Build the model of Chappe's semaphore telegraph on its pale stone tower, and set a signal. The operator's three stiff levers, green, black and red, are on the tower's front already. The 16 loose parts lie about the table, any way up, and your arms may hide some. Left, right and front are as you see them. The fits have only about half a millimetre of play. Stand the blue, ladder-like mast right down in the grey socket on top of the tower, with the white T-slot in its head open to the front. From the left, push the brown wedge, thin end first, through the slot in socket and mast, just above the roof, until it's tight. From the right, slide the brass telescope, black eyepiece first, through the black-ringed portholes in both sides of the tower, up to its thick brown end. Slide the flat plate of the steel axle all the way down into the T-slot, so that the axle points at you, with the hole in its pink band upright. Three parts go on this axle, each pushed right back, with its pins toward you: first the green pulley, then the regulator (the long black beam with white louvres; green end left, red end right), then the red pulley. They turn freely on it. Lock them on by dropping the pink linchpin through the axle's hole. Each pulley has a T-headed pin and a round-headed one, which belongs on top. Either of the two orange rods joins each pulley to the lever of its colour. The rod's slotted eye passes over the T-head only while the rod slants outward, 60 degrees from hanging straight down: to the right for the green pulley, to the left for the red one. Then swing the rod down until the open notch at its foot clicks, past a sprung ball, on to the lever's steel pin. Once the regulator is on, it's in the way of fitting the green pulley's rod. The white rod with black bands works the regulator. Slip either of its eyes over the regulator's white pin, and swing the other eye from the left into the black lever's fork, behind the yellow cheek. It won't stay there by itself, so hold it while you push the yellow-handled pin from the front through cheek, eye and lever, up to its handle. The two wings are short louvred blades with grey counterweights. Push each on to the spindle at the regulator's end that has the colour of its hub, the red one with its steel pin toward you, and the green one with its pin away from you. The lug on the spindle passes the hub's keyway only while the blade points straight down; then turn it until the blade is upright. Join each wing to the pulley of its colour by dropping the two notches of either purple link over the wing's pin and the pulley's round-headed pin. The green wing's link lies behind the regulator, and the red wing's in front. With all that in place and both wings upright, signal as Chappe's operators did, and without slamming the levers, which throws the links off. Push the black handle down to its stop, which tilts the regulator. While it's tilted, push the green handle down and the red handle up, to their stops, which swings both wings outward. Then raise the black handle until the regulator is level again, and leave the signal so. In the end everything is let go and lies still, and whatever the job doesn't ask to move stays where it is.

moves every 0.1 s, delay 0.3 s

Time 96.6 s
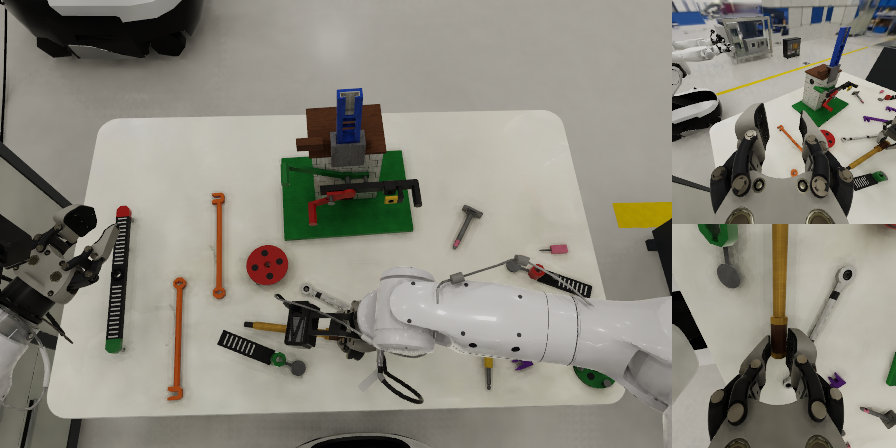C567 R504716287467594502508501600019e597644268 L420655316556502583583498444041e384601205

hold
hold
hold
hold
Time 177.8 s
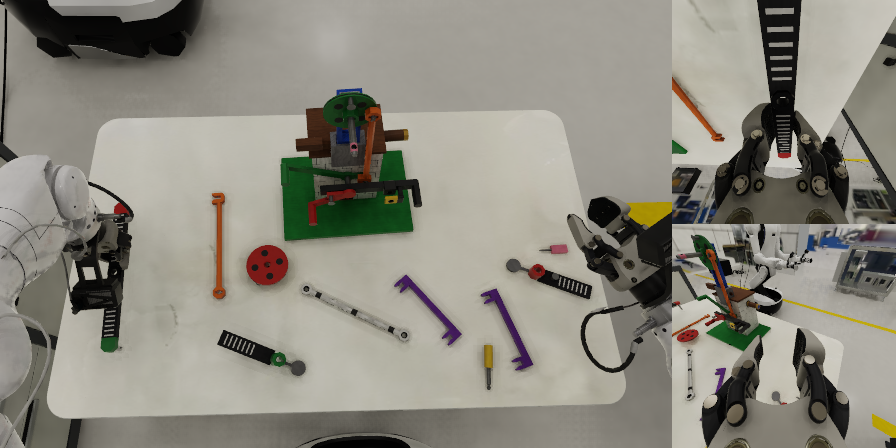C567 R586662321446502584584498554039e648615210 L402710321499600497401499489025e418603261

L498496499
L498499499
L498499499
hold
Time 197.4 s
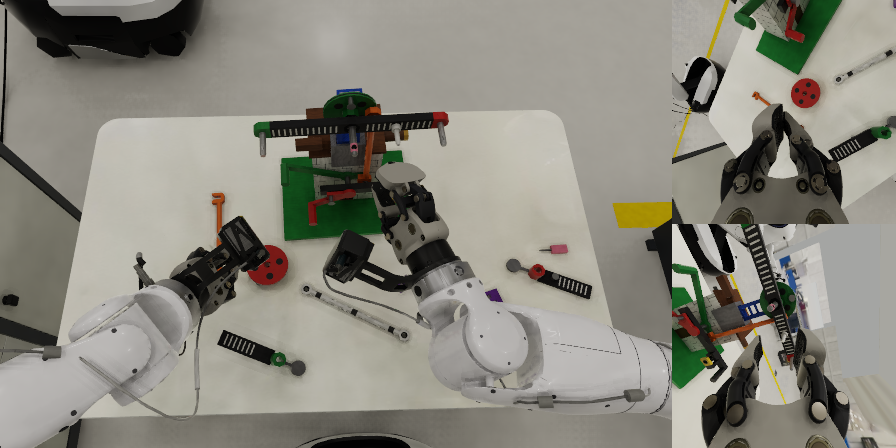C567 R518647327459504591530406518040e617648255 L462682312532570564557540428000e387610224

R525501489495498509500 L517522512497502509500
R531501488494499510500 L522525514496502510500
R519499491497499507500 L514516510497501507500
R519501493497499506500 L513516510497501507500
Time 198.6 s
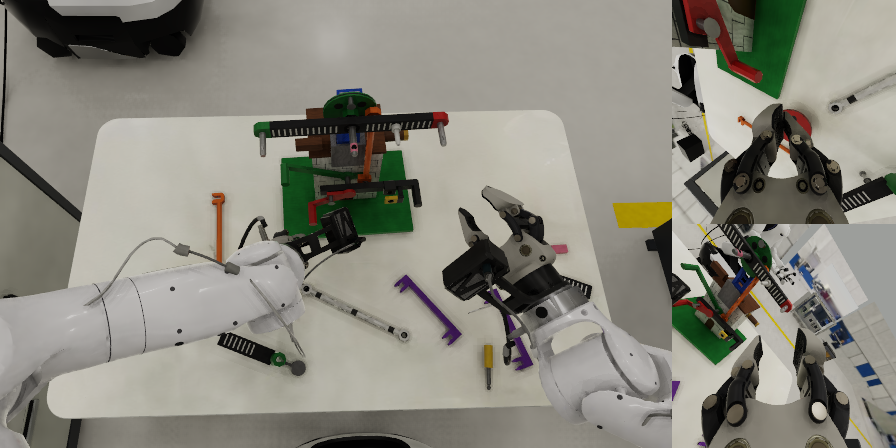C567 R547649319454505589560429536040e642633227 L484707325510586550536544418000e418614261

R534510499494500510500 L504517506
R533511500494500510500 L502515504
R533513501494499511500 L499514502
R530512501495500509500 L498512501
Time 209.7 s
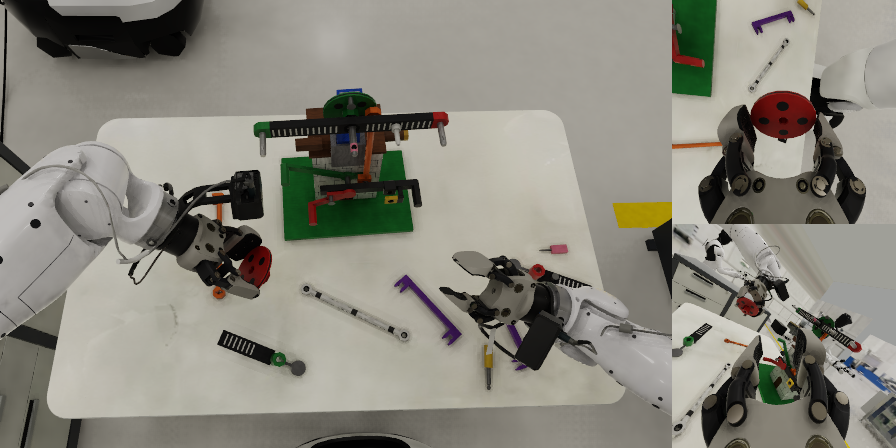C567 R536666299408463515536439571040e634649232 L471672303572567480515457411078e398615244

R477499492513490499500 L519489493495498483490
R476497493514490500500 L522490490493498480490
R482498495513491499500 L523490491493498480490
R489498498509493499500 L522491491493498481490
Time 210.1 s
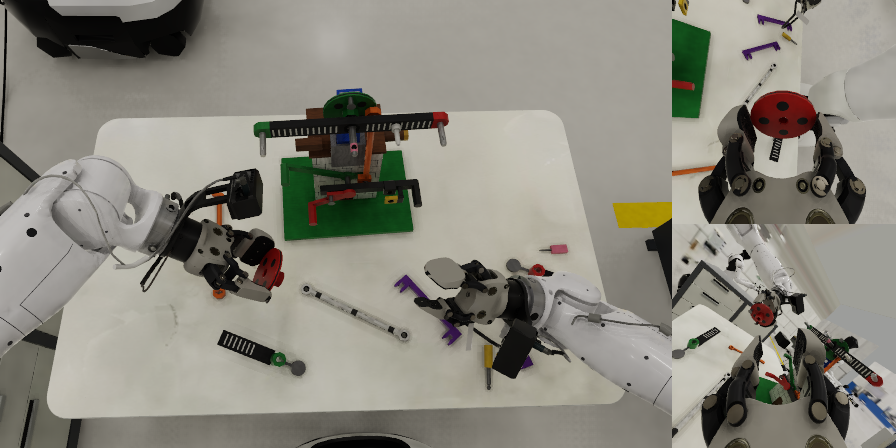C567 R527666294407463497526428564040e628653238 L477669301583551478507450414078e397622242

R494497500506495500500 L523491491493498480490
R498499501503498500500 L526492491493498481490
L529491490494498483490
L528491490497499490490
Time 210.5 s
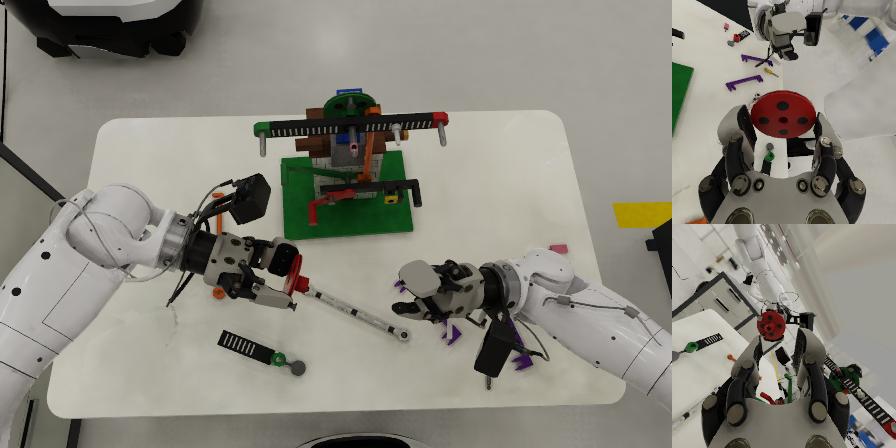C567 R519665292408465480519419555040e622655245 L486665297594524477494443418078e399639238

L524493491499500497490
L520493494e509515498
L517494495e510516497
L513495496
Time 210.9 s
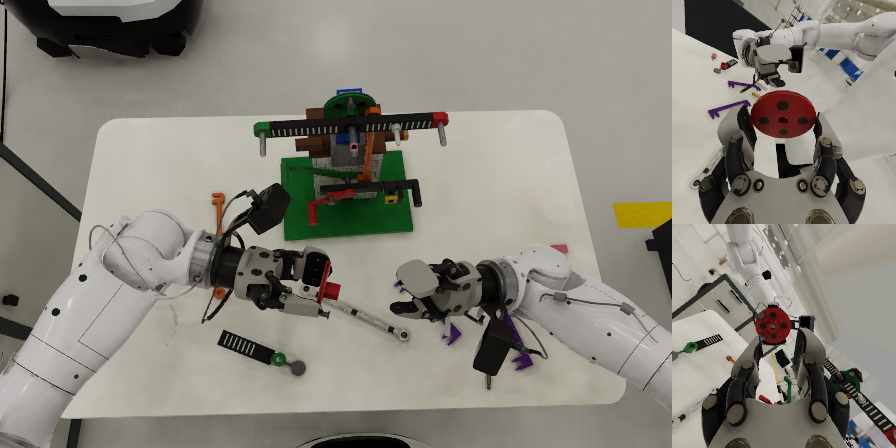C567 R519665292409465478518418554040e621655246 L497663294597505478485440421078e403650236

L509497498
L508497498
L507497498
L507497498e508511498
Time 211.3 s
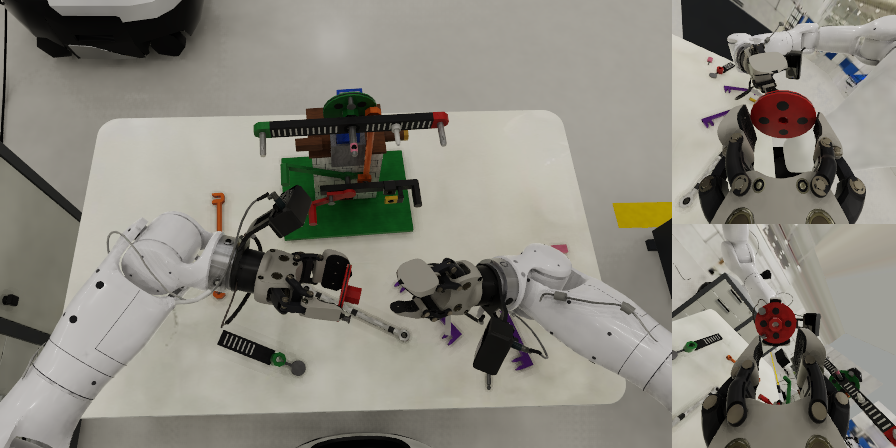C567 R519665292409465478518418554040e621655246 L503661292597505478485440421078e406654236

L508498498e509512497
L508497498
L506498499
L503498500
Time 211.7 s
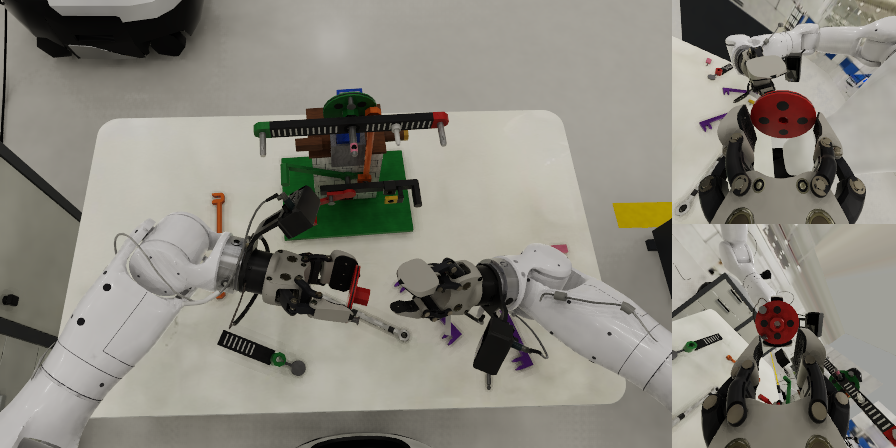C567 R519665292409465478518418554040e621655246 L506660292597505478485440421078e408656236

hold
hold
hold
R500500500497501499488
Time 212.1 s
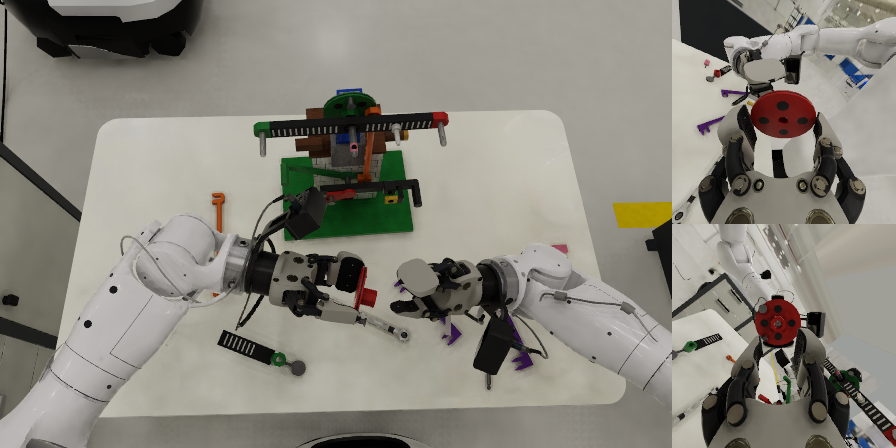C567 R519665292409465478518418554040e621655246 L508660291597505478485440421078e409657236

R499499500494501498488
R498498498489503497492
R497498497485504496500
R498499495483504496500
R498498495482504496500
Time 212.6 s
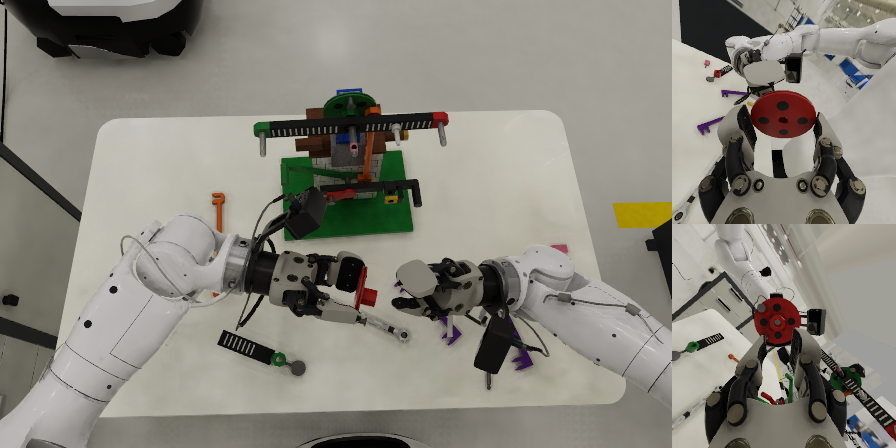C567 R519665293407467482518421558030e623654245 L508660291597505478485440421078e409657236

R498499495482504496500
R497498495483504496500
R497498495482504495500
R498497494482504495500
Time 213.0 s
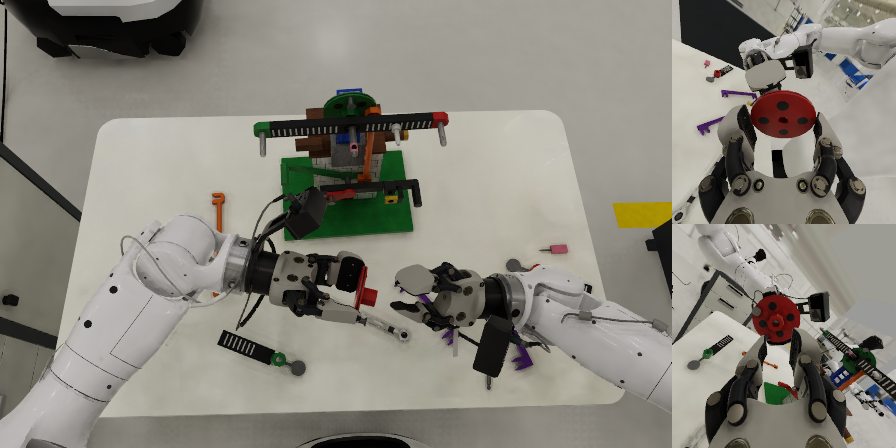C567 R519665292404471496517436575029e629651239 L508660291597505478485440421078e409657236

R498497495483504496500
R497498495483504496500
R497498495483504496500
R498497494483504496500
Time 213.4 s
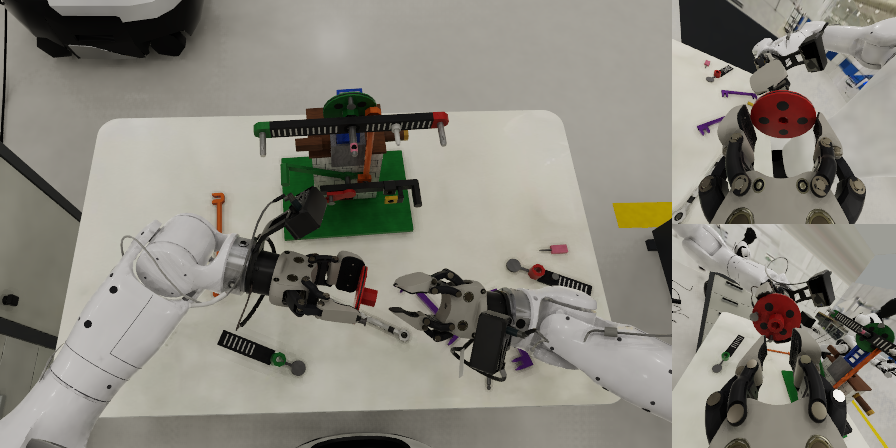C567 R518664290403479510518455587029e634647235 L508660291597505478485440421078e409657236

R495497496487503496500
R491497497490501497500
R488497500495500499500e496508501
R487497501e494511503
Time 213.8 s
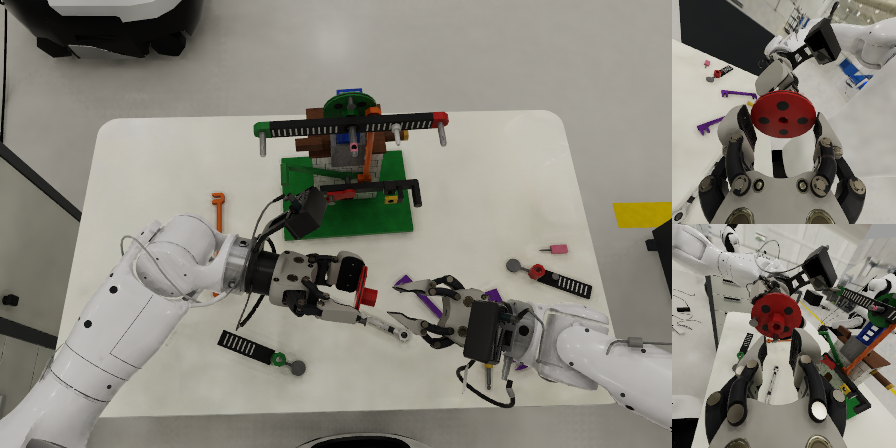C567 R518664289403490520522475594029e637643231 L508660291597505478485440421078e409657236

R488498501
R492500502
R493499502
R493499502
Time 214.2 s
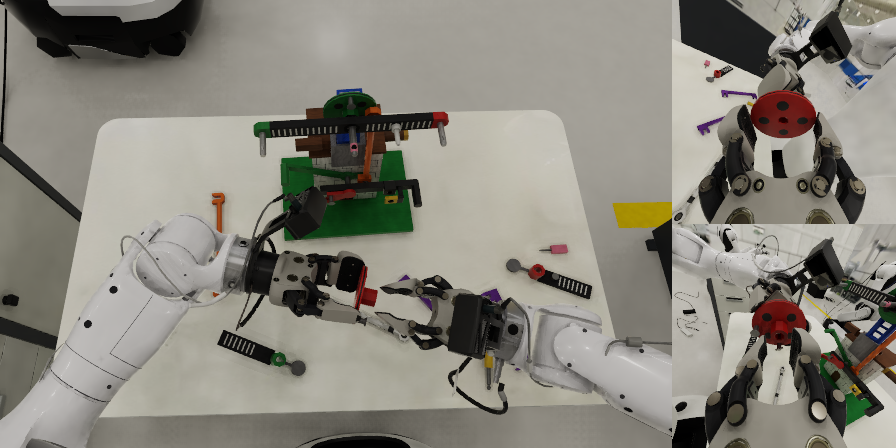C567 R513663289402493521522481596029e636645232 L508660291597505478485440421078e409657236

R492499502
R492500502
R495500501500500500471
R499500500500500500471
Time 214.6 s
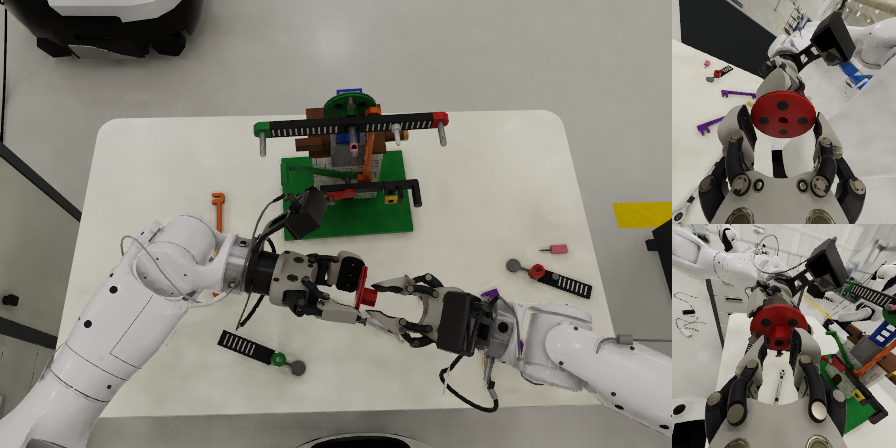C567 R510663289403493521522481596029e635646233 L508660291597505478485440421078e409657236

R500500500500500500477
R500500500500500500477
R500500500500500500477
hold
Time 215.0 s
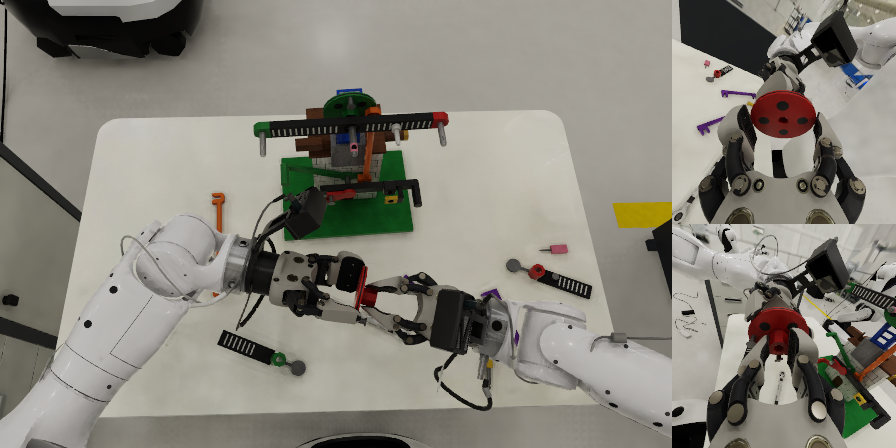C567 R509663290403493521522481596023e634647234 L508660291597505478485440421078e409657236

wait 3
L500500500500500500514
L500500500500500500513
L494500501500500500511
L487500503
L483501505e499502496
L484501506e500503497
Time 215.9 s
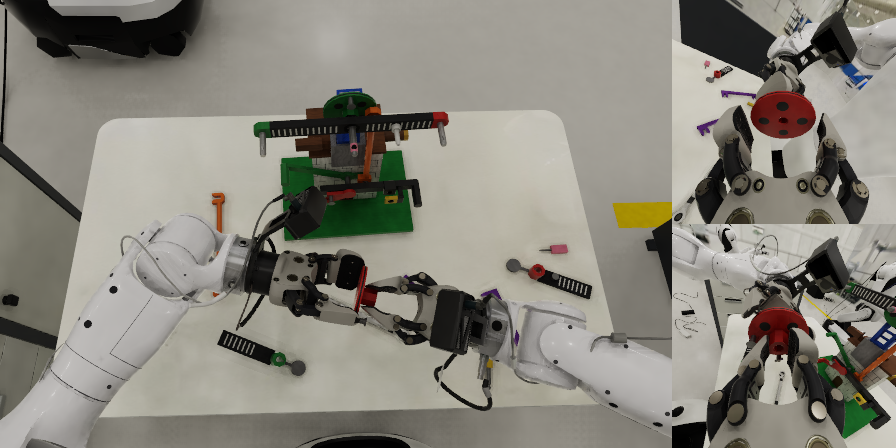C567 R509663290403493521522481596023e634647234 L507660291597504478485440422088e409658235

L487501504
L489502503
L491502503
L492501503
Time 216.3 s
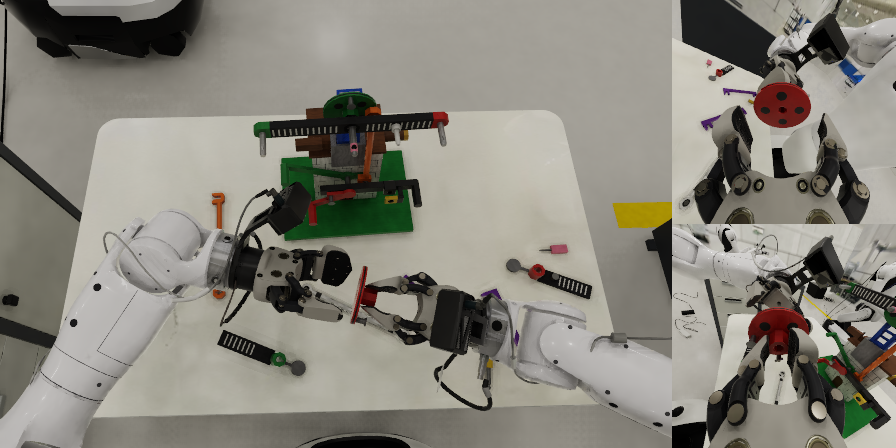C567 R509663290403493521522481596023e634647234 L502659293597504478484440421089e408658235

L491501503
L491501503
L493501502
L496501501
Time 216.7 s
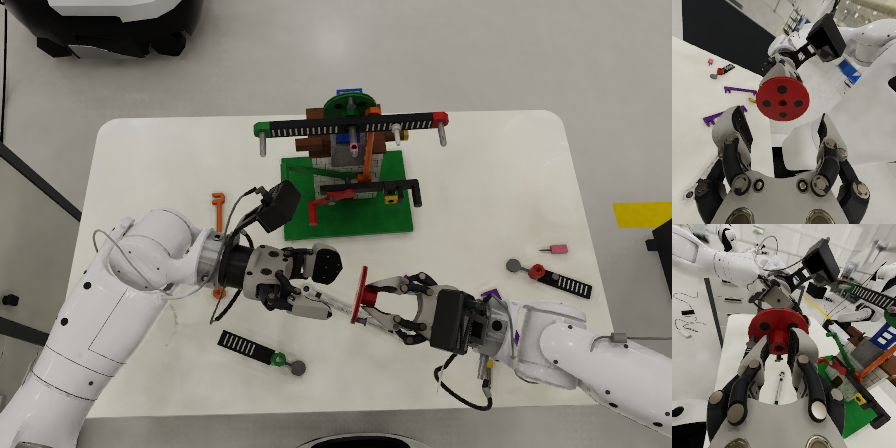C567 R509663290403493521522481596023e634647234 L499659293597504478484440422089e407657234

L498502501e502503499
L498502501e503504499
L499502501
L499502500
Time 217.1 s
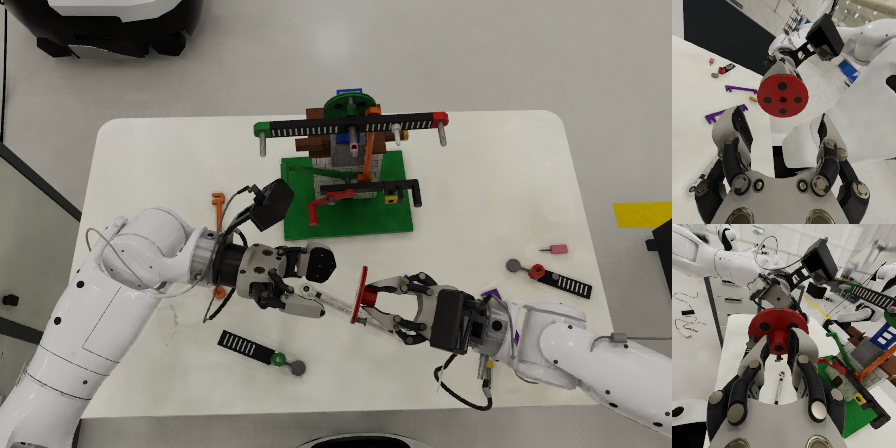C567 R509663290403493521522481596023e634647234 L497659294597504478485440422089e407656234

hold
hold
hold
hold
hold
